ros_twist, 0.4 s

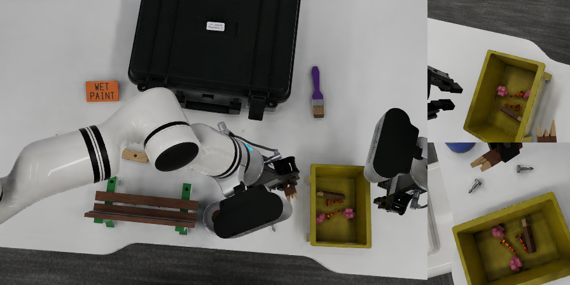R 310 -259 101, -9 14 -99, 97 -22 -12, 25. L 308 -95 116, 3 -51 -86, -39 78 -48, 17. Camera 156 3 975, 23 2 -97, 10 -99 0

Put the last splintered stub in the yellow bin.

right_twist: {linear: {x: 0.000, y: 0.000, z: 0.000}, angular: {x: 0.00, y: 0.00, z: 0.00}}
right_gripper: {position: 0.025}
left_twist: {linear: {x: 0.000, y: -0.015, z: -0.007}, angular: {x: -0.02, y: -0.03, z: -0.02}}
left_gripper: {position: 0.000}
